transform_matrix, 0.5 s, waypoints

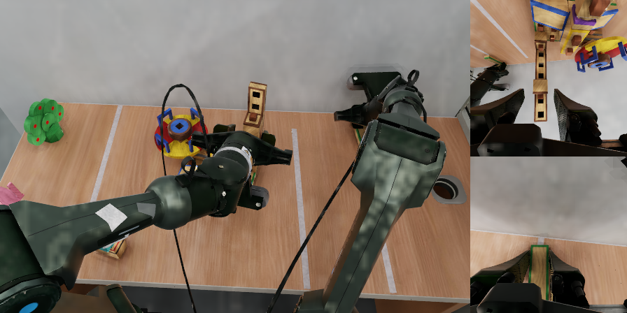R 509 -302 20, 50 5 -87, 10 -99 0, 31. L 318 -29 180, 84 -15 -53, 18 98 2, 53. Camera -112 -31 712, 58 3 -81, 6 -100 0
right matrix: 0.861 0.104 0.498 0.509 0.091 -0.995 0.051 -0.302 0.501 0.001 -0.865 0.020; gripper: 0.031
left matrix: -0.516 0.180 0.837 0.318 0.108 0.983 -0.145 -0.029 -0.850 0.016 -0.527 0.180; gripper: 0.053

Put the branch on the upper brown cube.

right matrix: 0.862 0.106 0.496 0.507 0.092 -0.994 0.052 -0.300 0.499 0.000 -0.867 0.036; gripper: 0.000
left matrix: -0.530 0.139 0.836 0.320 0.072 0.990 -0.119 -0.020 -0.845 -0.003 -0.535 0.193
